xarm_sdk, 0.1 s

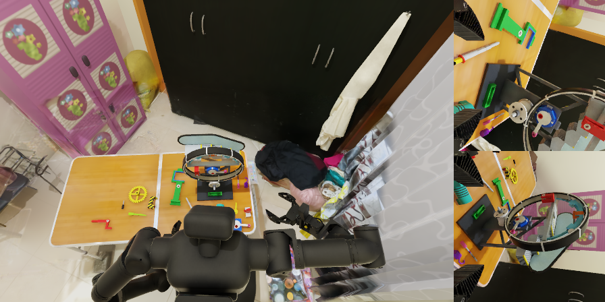R 301 -275 327, 61 75 -27, 78 -63 0, 105. L 246 153 144, 94 -15 -31, -1 -92 40, 94. Camera -142 -42 1521, 52 -1 -85, 2 -100 2
right.set_servo_cartesian([301.0, -274.8, 326.6, 179.7, -74.6, 51.1])
right.set_gripper_position(850)
left.set_servo_cartesian([246.3, 153.4, 143.8, 127.2, -59.6, 47.8])
left.set_gripper_position(757)

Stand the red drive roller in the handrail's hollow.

right.set_servo_cartesian([300.7, -274.8, 326.5, 179.8, -74.5, 51.1])
right.set_gripper_position(847)
left.set_servo_cartesian([198.8, 149.2, 100.8, 129.8, -53.3, 44.2])
left.set_gripper_position(754)
